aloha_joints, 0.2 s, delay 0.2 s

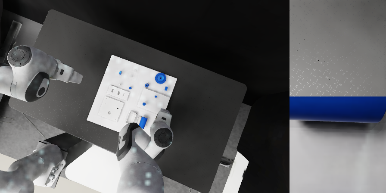R joints 19 18 -8 -159 35 176 -70, 359 -235 25, 0 0 -100, 100 3 0, 49. L joints 7 4 -5 -147 0 151 47, 449 268 142, -1 -1 -100, 0 -100 1, 28. Camera 448 -132 910, 4 2 -100, 35 -94 0
[0.113, 0.066, -0.079, -2.564, 0.002, 2.627, 0.820, 0.36, 0.328, 0.311, -0.142, -2.767, 0.604, 3.068, -1.219, 0.63]

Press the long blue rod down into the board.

[0.113, 0.066, -0.079, -2.564, 0.002, 2.627, 0.820, 0.38, 0.343, 0.303, -0.145, -2.777, 0.605, 3.066, -1.209, 0.08]
